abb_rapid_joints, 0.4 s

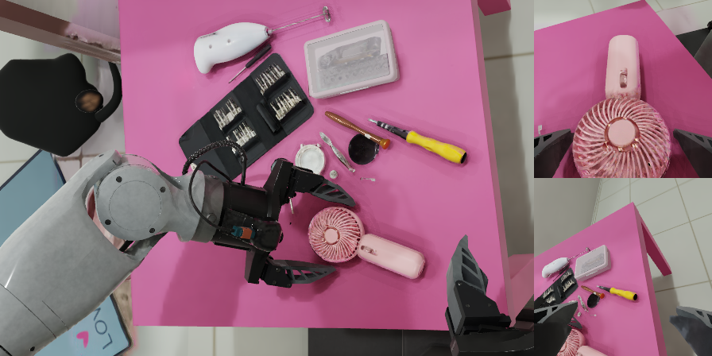R joints -136 -80 91 -109 33 17 13, 244 -139 180, 70 38 -60, 3 -86 -52, 79. L joints 75 -66 -41 -48 21 -25 -53, 242 86 28, -19 -61 -77, -95 30 -1, 79. Camera 290 -201 701, 3 50 -87, 2 -87 -50
T_ROB_R: MoveAbsJ [-136.5,-80.4,90.6,-109.0,32.5,16.9,13.1], vmax, fine, tool0;
T_ROB_R: g_MoveTo 78.8;
T_ROB_L: MoveAbsJ [74.5,-65.7,-41.0,-48.1,20.8,-25.2,-52.6], vmax, fine, tool0;
T_ROB_L: g_MoveTo 78.8;

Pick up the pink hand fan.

T_ROB_R: MoveAbsJ [-135.5,-81.6,90.8,-107.7,36.6,19.6,14.7], vmax, fine, tool0;
T_ROB_R: g_MoveTo 74.0;
T_ROB_L: MoveAbsJ [74.5,-65.8,-41.0,-48.0,20.9,-25.2,-52.6], vmax, fine, tool0;
T_ROB_L: g_MoveTo 27.3;
